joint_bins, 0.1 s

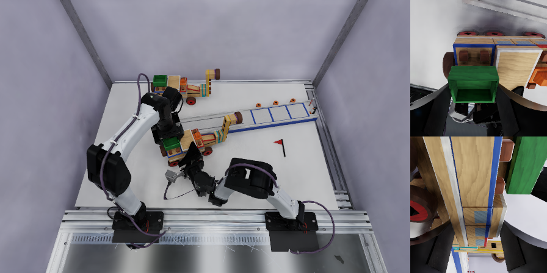R joints 73 129 51 79 47 -91, 274 91 106, 89 45 1, -1 -1 100, 64. L joints -25 96 89 -75 -9 -44, 283 175 165, 20 7 -98, 36 -93 1, 63. Camera -173 15 960, 51 2 -86, 1 -100 -2

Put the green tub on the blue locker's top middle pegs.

128 128 128 128 128 128 70 128 127 127 129 128 128 67
